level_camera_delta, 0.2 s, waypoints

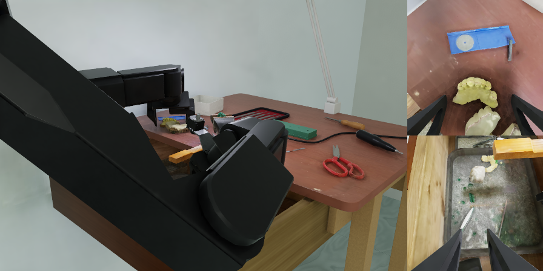R -6 352 718, -44 77 47, 73 -1 69, 33. L -94 335 1097, -4 88 47, 100 0 9, 86. Camera 352, 0 33 95, 100 0 0

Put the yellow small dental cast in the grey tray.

R500500500500500500501 L495502504501499501502
